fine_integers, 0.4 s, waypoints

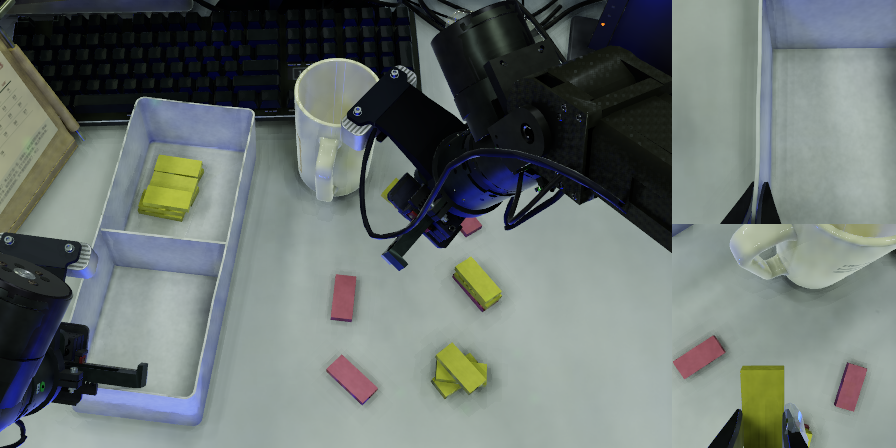R 369 -103 119, 30 28 -91, 77 -63 6, 19. L 260 189 60, 56 -8 -83, -14 -99 0, 2. Camera -5 -5 711, 51 -4 -86, -1 -100 4
36895,-10349,11890,-26630,-12783,-6068,1894,26034,18862,5975,29547,-2012,9128,212

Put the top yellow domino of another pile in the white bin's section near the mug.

42241,4401,13710,-24029,-15752,-7329,744,26020,18871,5965,29554,-2038,9121,31
